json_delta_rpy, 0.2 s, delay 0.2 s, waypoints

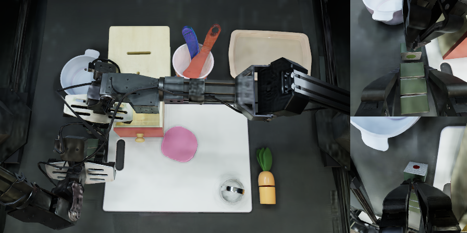R -3 196 51, -9 36 -93, -2 -93 -36, 0. L -45 200 31, 79 -3 -61, -5 -100 -1, 37. Camera -192 -12 826, 27 1 -96, 1 -100 0

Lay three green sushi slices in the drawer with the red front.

{"right": {"position": {"x": 12.1, "y": -3.7, "z": -9.7}, "rotation": {"roll": -1.1, "pitch": -1.1, "yaw": -0.2}}, "left": {"position": {"x": -5.3, "y": -1.0, "z": -2.8}, "rotation": {"roll": -0.2, "pitch": 0.1, "yaw": -0.2}, "grip": 0.00}}
